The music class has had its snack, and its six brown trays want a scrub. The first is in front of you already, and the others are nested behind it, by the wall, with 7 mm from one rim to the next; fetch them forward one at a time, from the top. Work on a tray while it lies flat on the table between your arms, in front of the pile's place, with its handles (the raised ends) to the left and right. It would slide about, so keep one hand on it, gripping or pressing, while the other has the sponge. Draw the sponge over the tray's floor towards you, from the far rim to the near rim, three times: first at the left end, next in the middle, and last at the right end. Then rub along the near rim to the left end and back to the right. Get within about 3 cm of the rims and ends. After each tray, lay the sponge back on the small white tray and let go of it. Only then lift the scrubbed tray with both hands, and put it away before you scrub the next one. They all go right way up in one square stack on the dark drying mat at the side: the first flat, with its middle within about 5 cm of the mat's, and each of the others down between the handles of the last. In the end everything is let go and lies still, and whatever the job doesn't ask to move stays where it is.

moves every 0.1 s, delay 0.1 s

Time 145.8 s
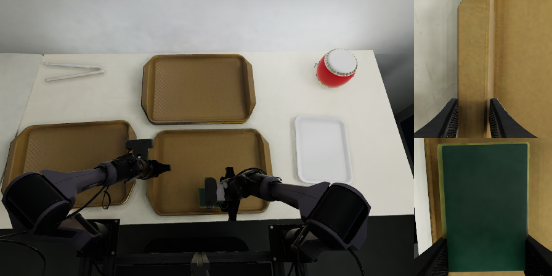C569 R517725288476597499499501600056 L454727308509596526599490503027

R518504533500502500490 L500502499
R519504534499502500490 L500502499
R517504532499502500490 L499502499
R517503533499502500490 L499502499
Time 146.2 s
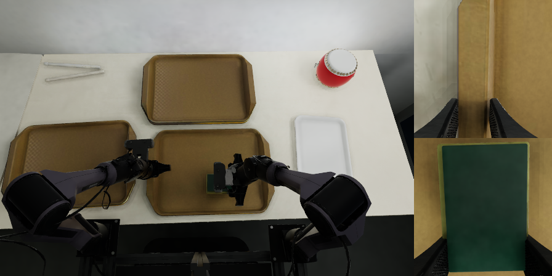C569 R523726299476597500502500600056 L454727308509596526599490503027

R518502534499503500490 L500502499
R517502531 L500502499
R518503532499502500490 L499502499
R520504533 L499502499
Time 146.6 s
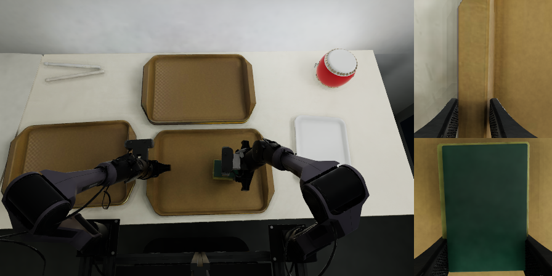C569 R529726311475597501506500600056 L454727308509596526599490503027

R519504531499501499490 L499502499
R519504532 L500502499
R520505533499501499490 L500502499
R519506531499501500490 L500502499
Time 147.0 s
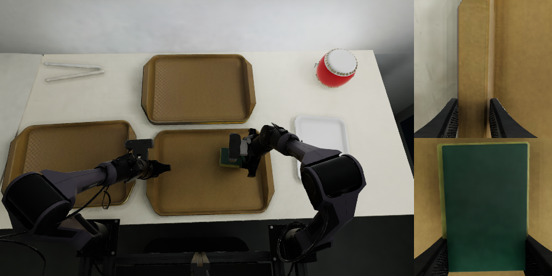C569 R535726322476597502509500600056 L454727308509596526599490503027

R519507532499502500490 L499502499
R519508533 L499502499
R518508531499501500490 L499502499
R512511518 L500502499
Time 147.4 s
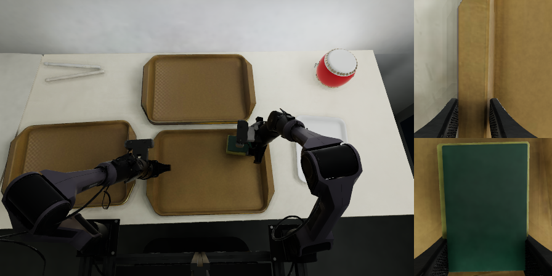C569 R542728334476597503512500599056 L454727308509596526599490503027

R506514506 L500502499
R503512484 L499502499
R503508470 L499502499
R503506461 L499502499
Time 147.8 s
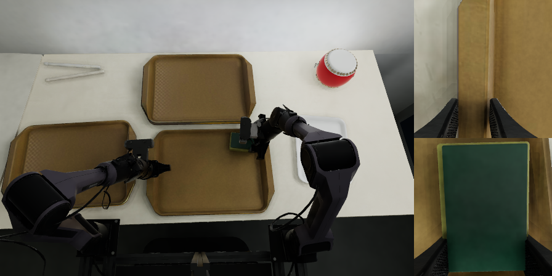C569 R544730334476597504512499599056 L454727308509596526599490503027

R503506454 L500502499
R503506450 L500502499
R502506451497499500490 L500502499
R502506450497499500490 L499502499
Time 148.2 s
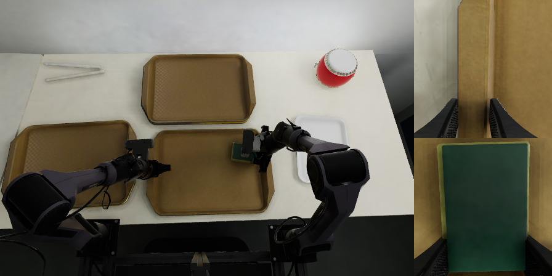C569 R545730321476597505513498599056 L454727308509596526599490503027

R502506449497499500490 L499502499
R502506451497499500490 L499502499
R503506450497499500490 L500502499
R503506448497499499490 L500502499
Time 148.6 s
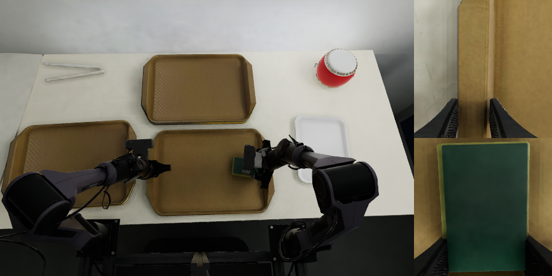C569 R545730308476597505513498599056 L454727308509596526599490503027

R503505451 L500502499
R503505450497499500490 L499502499
R504505448497499500490 L499502499
R504505450497499500490 L499502499
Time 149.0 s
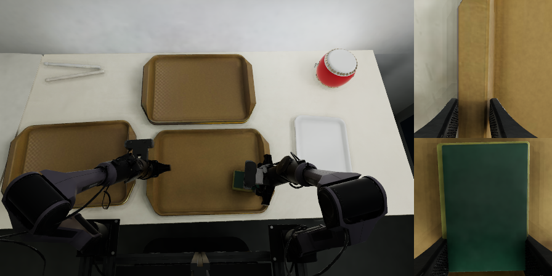C569 R545730295476597505513498599056 L454727308509596526599490503027

R489505465497498499490 L500502499
R473504479497497499490 L500502499
R465504486497498499490 L500502499
R460504489496499500490 L499502499
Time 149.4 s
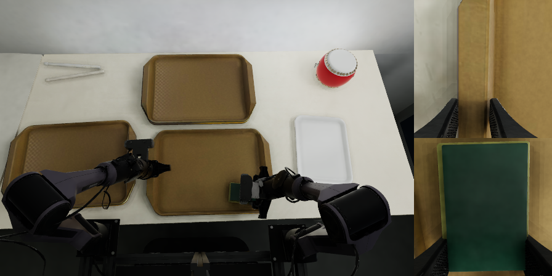C569 R538730288475597504509498600056 L454727308509596526599490503027

R459504491497499499490 L499502499
R460504492498498499490 L499502499
R461504493 L500502499
R460504495499498499490 L500502499
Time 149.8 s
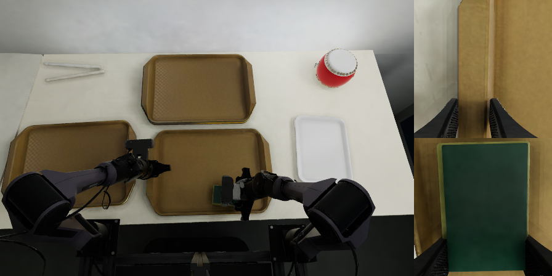C569 R523731286475597501507500600056 L454727308509596526599490503027

R461504496499498499490 L500502499
R460503496499498499490 L499502499
R460503495499498498490 L499502499
R461504494499497498490 L499502499
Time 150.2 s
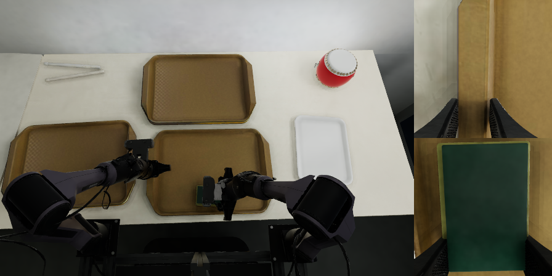C569 R509730286474597501504500600056 L454727308509596526599490503027

R461504494499497498490 L499502499
R460504494499497499490 L500502499
R460504494 L500502499
R460504495499498499490 L500502499
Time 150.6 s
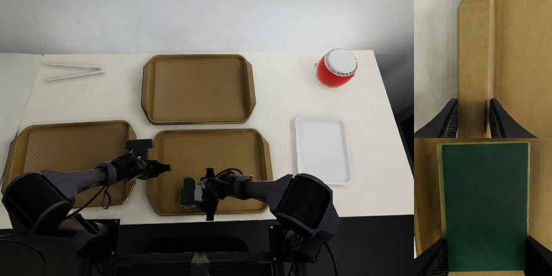C569 R495730285475597499501501600056 L454727308509596526599490503027

R460503495500497499490 L499502499
R461503495500497498490 L499502499
R475504495 L499502499
R489505496 L500502499
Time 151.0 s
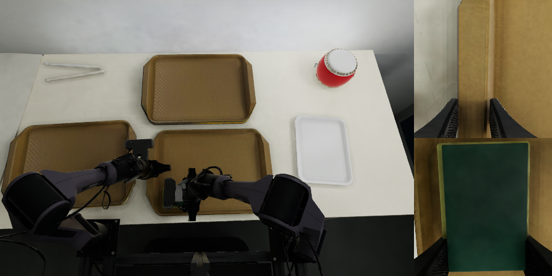C569 R482730285475597499499501600056 L454727308509596526599490503027

R514506498 L500502499
R531505500499501499490 L499502499
R542505500499502499490 L499502499
R548505501499503499490 L499502499
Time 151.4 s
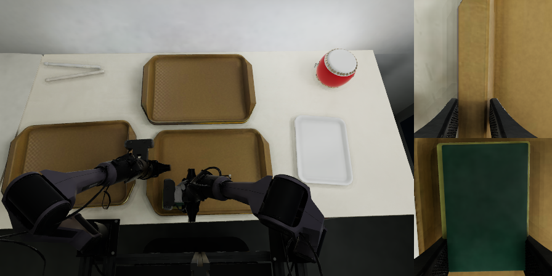C569 R488730285475597499498501600056 L454727308509596526599490503027

R549505501499503499490 L500502499
R549506500499503498490 L500502499
R549506500499503498490 L500502499
R550506500499503498490 L499502499
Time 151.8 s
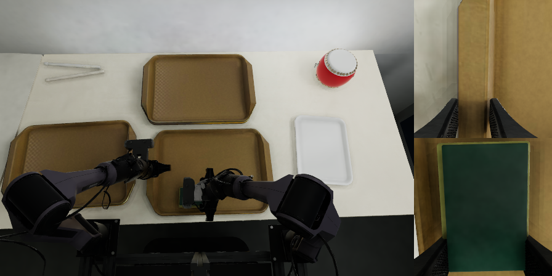C569 R502730285475597500502501600056 L454727308509596526599490503027

R550506500499503498490 L499502499
R550507499499503498490 L499502499
R550507499499503498490 L500502499
R549506499 L500502499
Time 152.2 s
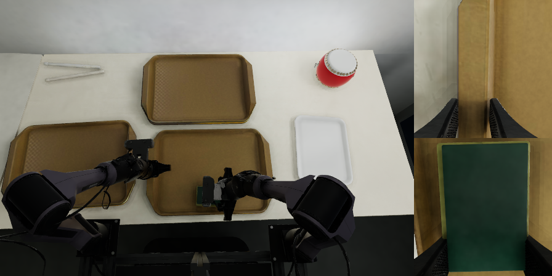C569 R516730286475597500505501600056 L454727308509596526599490503027

R550505498499503498490 L500502499
R550505498499503498490 L500502499
R549505497499503498490 L499502499
R548505497 L499502499
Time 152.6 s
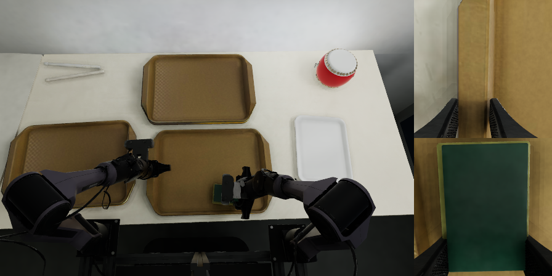C569 R531730288475597502509500600056 L454727308509596526599490503027

R545505496499502499490 L499502499
R540505495 L499502499
R534504494 L500502499
R523504493 L500502499
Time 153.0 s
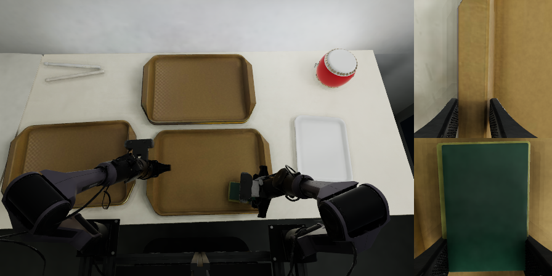C569 R543731289474597503512500599056 L454727308509596526599490503027

R514501493 L499502499
R508498493 L499502499
R503487494 L500502499
R499477496 L500502499
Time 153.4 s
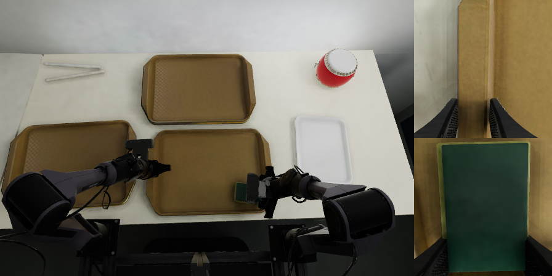C569 R546729288475597503511500599056 L454727308509596526599490503027

R498482497 L499502499
R499491498 L499502499
R500498498 L499502499
L500502499
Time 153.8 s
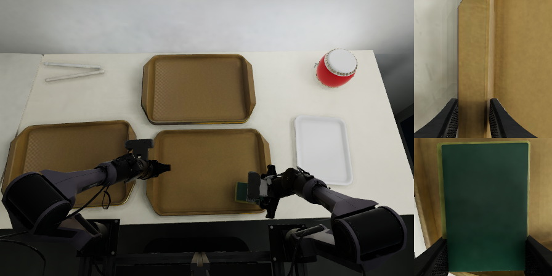C569 R546725287476597501512502599056 L454727308509596526599490503027

L500502499
L500502499
L499502499
L499502499
L499502499
L500502499
L500502499
L500502499
L499502499
R504488502500507500490 L499502499
R509476505500514500490 L499502499
R520479510499518499490 L500502499
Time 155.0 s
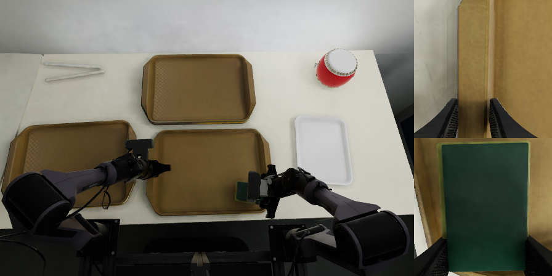C569 R547721288475597503516501599056 L454727308509596526599490503027

R529487514499519499490 L500502499
R534495517499518499490 L499502499
R535498519500517500490 L499502499
R536500520500515500490 L499502499
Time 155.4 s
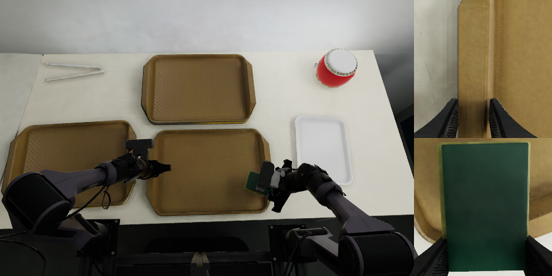C569 R557718294477597509538501592056 L454727308509596526599490503027

R536502519499515500490 L500502499
R535502518499515500490 L500502499
R535502518499515500490 L500502499
R535503518499515500490 L499502499
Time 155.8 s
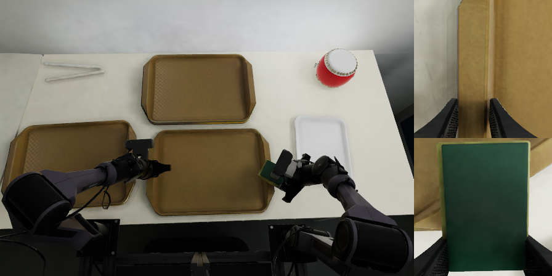C569 R569717301479597513554500584056 L454727308509596526599490503027

R536504518499515500490 L499502499
R536505518499515501490 L499502499
R536506518499515501490 L499502499
R536506518499516500490 L500502499
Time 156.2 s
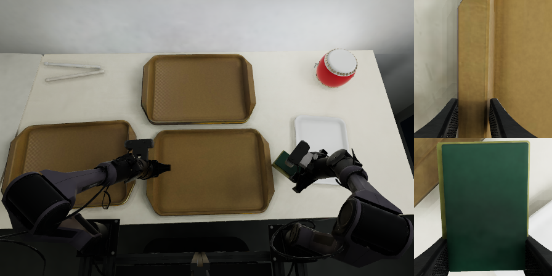C569 R581718307482597516568500574056 L454727308509596526599490503027

R536506518499516500490 L500502499
R536507519499517500490 L500502499
R537507519499517500490 L499502499
R538507519500517500490 L499502499
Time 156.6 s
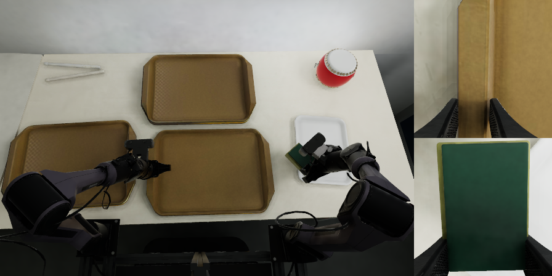C569 R592719313484597519579501561056 L454727308509596526599490503027

R538507519500517500490 L499502499
R536507518500517500490 L500502499
R532506516500516500490 L500502499
R527506512499514500490 L499502499
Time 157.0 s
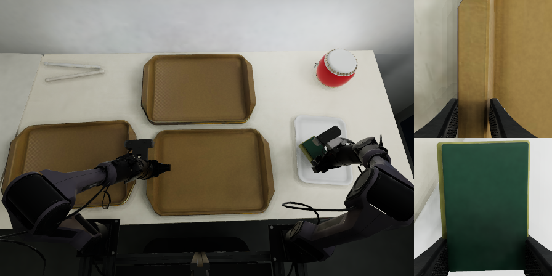C569 R604720319488597521589501546056 L454727308509596526599490503027

R520510509499510500490 L499502499
R515513506499507500490 L499502499
R512515504500505500490 L500502499
R510514503500505500490 L500502499
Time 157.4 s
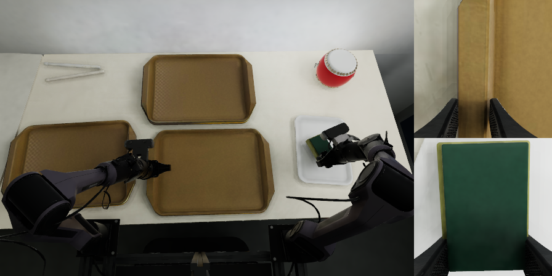C569 R608723321489597521592502539056 L454727308509596526599490503027

R509511503501504499490 L500502499
R507510503501503499490 L499502499
R505511502 L499502499
R504511501 L499502499
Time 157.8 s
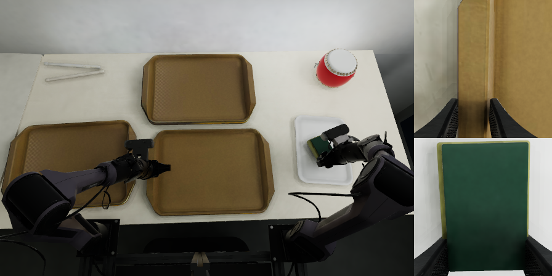C569 R610725322490597521593502538056 L454727308509596526599490503027

R503510501 L500502499
R502509500 L500502499
R502508499500502501540 L499502499
R502507499500502501540 L499502499
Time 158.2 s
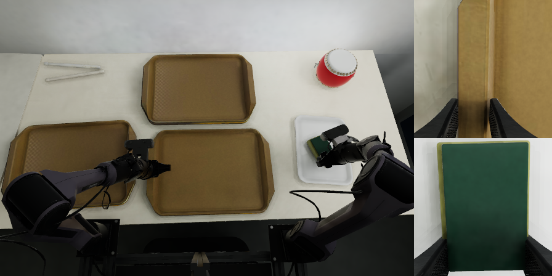C569 R610727322490597521593501538063 L454727308509596526599490503027

R502506499500502500531 L500502499
R502505499500502500511 L500502499
R502505499 L499502499
R501505499 L499502499
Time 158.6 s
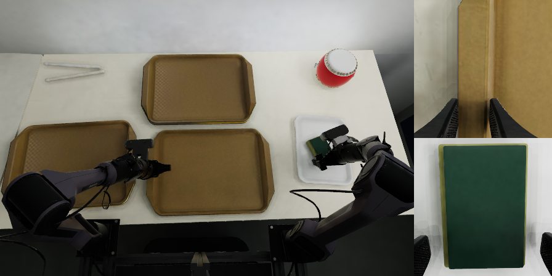C569 R610727322490597522593501538094 L454727308509596526599490503027

R501504499 L499502499
R500503498 L500502499
R500502498 L500502499
R499501498 L500502499
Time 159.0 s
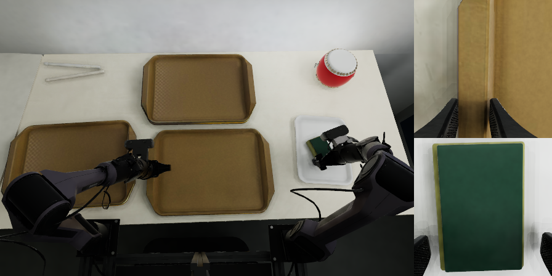C569 R611728322490597522593501536094 L454727308509596526599490503027

L499502499
L499502499
L499502499
L500502499
L500502499
L499502499
L499502499
L499502499
L500502499
L500502499
R500486500500501502500 L500502499
R499472500499503503500 L499502499
R488468498499505506500 L499502499
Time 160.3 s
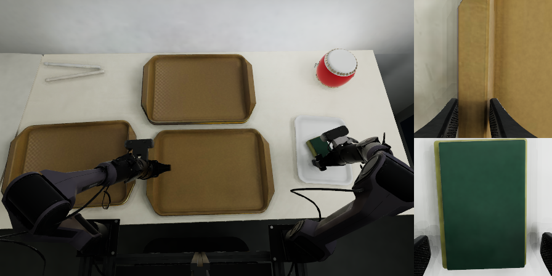C569 R610726322489597522594503535094 L454727308509596526599490503027

R478470496499506508500 L499502499
R468482494498506509500 L500502499
R461490492498507509500 L500502499
R456496491498507510500 L499502499
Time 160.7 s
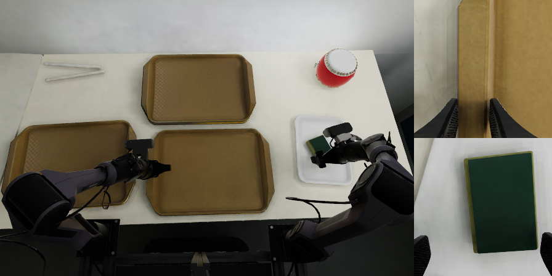C569 R603719320483596521595511528094 L454727308509596526599490503027

R456497492498507510500 L499502499
R457496493499507509500 L499502499
R457496493499507509500 L500502499
R457496493499507509500 L500502499
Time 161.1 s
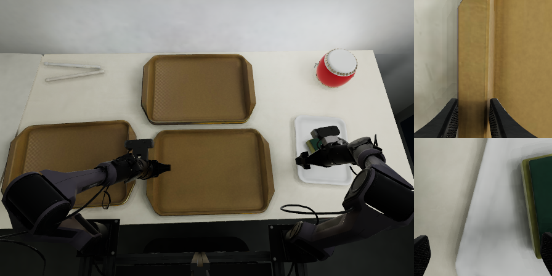C569 R588719317474594520595522520094 L454727308509596526599490503027

R458496494499507508500 L500502499
R459496495499508508500 L499502499
R459497495500508508500 L499502499
R460497495500508508481 L499502499
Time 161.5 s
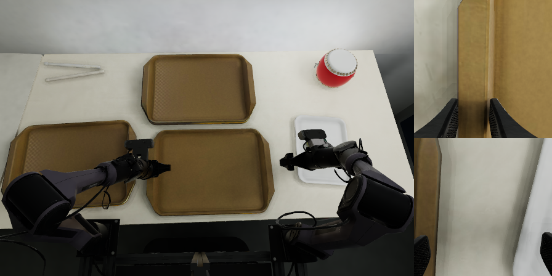C569 R574719315466592521594532512094 L454727308509596526599490503027

R460497495500507508481 L499502499
R462502496500507507477 L500502499
R464508496500507507486 L500502499
R478520499500505504494 L499502499
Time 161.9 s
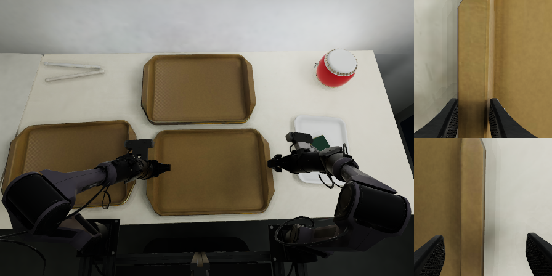C569 R561720313460589523592540504063 L454727308509596526599490503027

R490527502501502502500 L499502499
R497525503 L499502499
R499514502 L500502499
R499505501 L500502499
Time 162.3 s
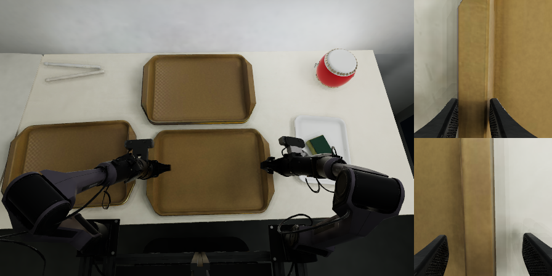C569 R559727314459588525591541502063 L454727308509596526599490503027

R498502500 L500502499
R498501499 L499502499
R498501499 L499502499
R498501499 L499502499
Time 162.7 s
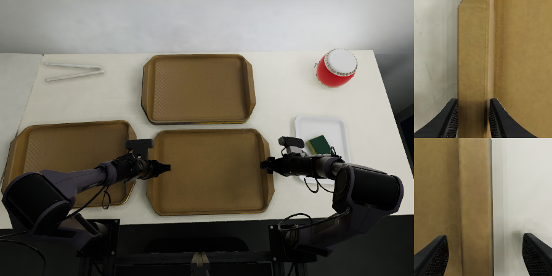C569 R559727314460588525591541502063 L454727308509596526599490503027

R499501499 L500502499
L500502499
R499500500500500500460 L500502499
R500500500500500500460 L499502499
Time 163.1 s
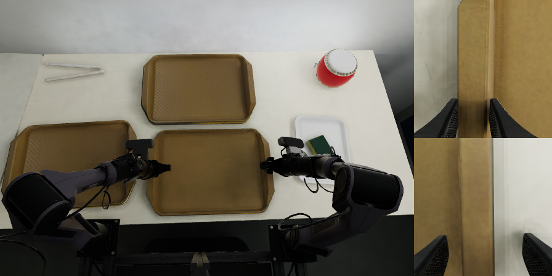C569 R559728314459588524591541503048 L454727308509596526599490503027

R500500500500500500460 L499502499
R503501500500501499471 L499502499
R505502500500501498476 L499502499
R504502500500501498476 L499502499
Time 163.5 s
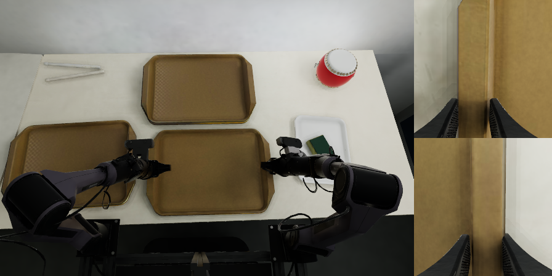C569 R557727313457587524590543504025 L454727309509596526599490503027

R504502500500501498476 L499502499
R504497500 L500497499
R504491500 L500492499
R504478500 L499479498
R503465502 L499465499
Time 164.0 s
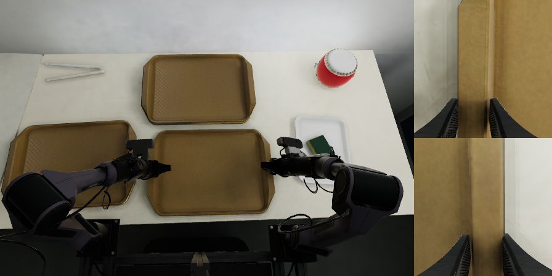C569 R557725312458588523590543502025 L455727308510596526599489502027

R501471504 L498469500
R501482505 L497480500
R501491505 L497489500
R501492506 L498491501
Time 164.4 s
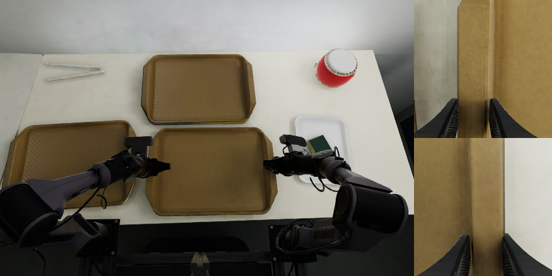C569 R557720311458588522591542501025 L455721308510596525599489502027

R501493506 L497491501
R501492507 L497491501
R501494506 L498494501
R501496505 L499496500
